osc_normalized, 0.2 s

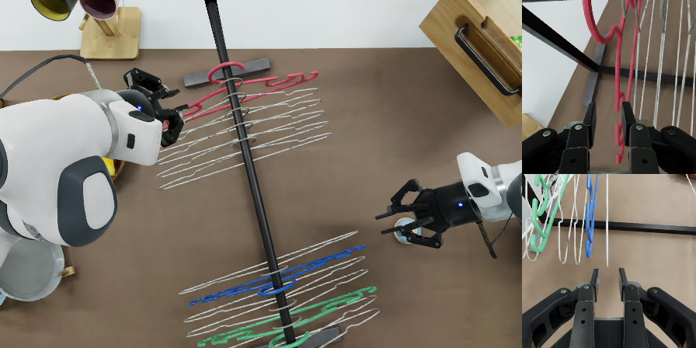R 473 -249 187, -23 73 -64, 95 30 0, 28. L 705 158 280, 48 -34 -81, -85 -42 -33, 27. Camera 467 2 874, 16 0 -99, -2 -100 0

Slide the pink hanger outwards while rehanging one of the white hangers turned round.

[-0.020, 0.033, -0.060, 0.000, 0.000, 0.000, 0.37, 0.032, -0.052, -0.060, 0.000, 0.000, 0.000, 0.37]
